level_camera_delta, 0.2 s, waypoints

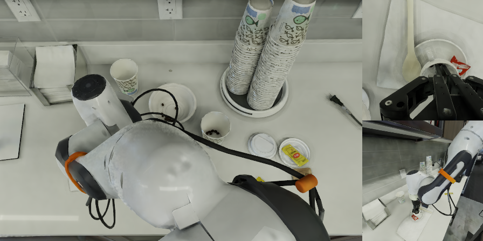R -186 835 321, 1 100 -1, -92 0 -40, 8. Camera 893, -1 89 45, 100 1 0

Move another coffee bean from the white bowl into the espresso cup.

R496497510501500500493
